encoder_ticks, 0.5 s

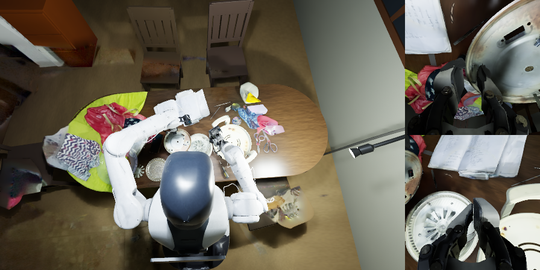R joints -86 -60 78 -121 -53 -6 46, 448 -121 190, 71 54 -45, 55 -83 -12, 0. L joints -23 -72 33 -79 -7 -17 -63, 478 125 182, 7 7 -100, -95 -30 -9, 16. Camera 66 -49 1324, 31 -2 -95, -2 -100 1
1072,1360,2932,672,1446,1984,2574,0,1785,1234,2426,1149,1971,1850,1326,16

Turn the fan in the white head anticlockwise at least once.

1027,1362,2894,725,1429,1899,2472,0,1789,1307,2408,1125,2005,1817,1332,0
